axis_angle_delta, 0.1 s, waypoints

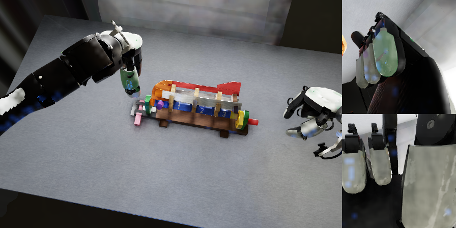R 469 -262 67, -13 81 -58, -98 -2 19, 36, tips 38 105 69, 42 46 78, 24 77 -1, 40 74 -13, 55 71 -26. L 487 157 155, -19 -43 -88, 96 13 -26, 55, tips 18 -113 85, 21 -35 91, 15 -74 14, 32 -73 3, 49 -72 -7. Camera 152 16 750, 40 6 -92, 14 -99 0

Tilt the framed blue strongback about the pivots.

right position: -0.1 -1.4 2.5; rotation: -0.49 -0.65 0.58 11.0; gripper: 7.3; thumb: -0.1 0.9 0.1; index: -0.1 -0.9 0.2; ring: 0.0 0.0 0.0; little: 0.0 0.0 0.0
left position: -3.9 2.8 1.4; rotation: 0.60 -0.70 -0.40 17.3; gripper: 8.8; thumb: -0.2 -1.0 0.0; index: -0.2 0.9 0.2; ring: 0.0 0.0 0.0
